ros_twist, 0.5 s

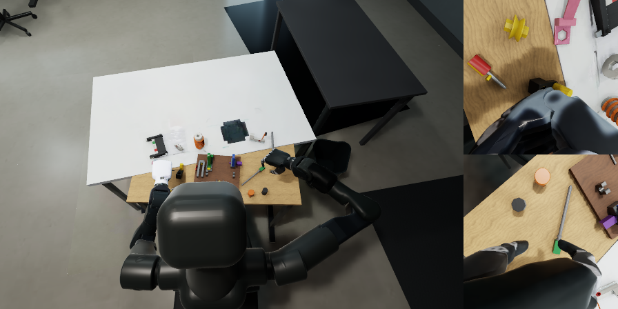R 408 -233 162, -12 17 -98, 65 75 5, 34, tips -22 104 165, -24 158 181, -27 98 112, -46 102 113, -63 103 107. L 431 236 120, 26 -11 -96, 96 -10 28, 14, tips 47 114 157, 49 154 161, 42 111 102, 62 113 95, 77 117 89. Camera -27 -37 1125, 47 -3 -88, -4 -100 2

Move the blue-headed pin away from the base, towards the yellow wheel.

right_twist: {linear: {x: 0.000, y: 0.000, z: 0.000}, angular: {x: 0.00, y: 0.00, z: 0.00}}
right_gripper: {position: 0.040}
right_thumb: {thumb_x: 0.000, thumb_y: 0.000, thumb_z: 0.000}
right_index: {index_x: 0.000, index_y: 0.000, index_z: 0.000}
right_middle: {middle_x: 0.000, middle_y: 0.000, middle_z: 0.000}
right_ring: {ring_x: 0.000, ring_y: 0.000, ring_z: 0.000}
right_little: {little_x: 0.000, little_y: 0.000, little_z: 0.000}
left_twist: {linear: {x: -0.058, y: 0.126, z: -0.047}, angular: {x: 0.08, y: 0.25, z: 0.80}}
left_gripper: {position: 0.000}
left_thumb: {thumb_x: 0.000, thumb_y: 0.000, thumb_z: 0.000}
left_index: {index_x: 0.000, index_y: 0.000, index_z: 0.000}
left_middle: {middle_x: 0.000, middle_y: 0.000, middle_z: 0.000}
left_ring: {ring_x: 0.000, ring_y: 0.000, ring_z: 0.000}
left_little: {little_x: 0.000, little_y: 0.000, little_z: 0.000}
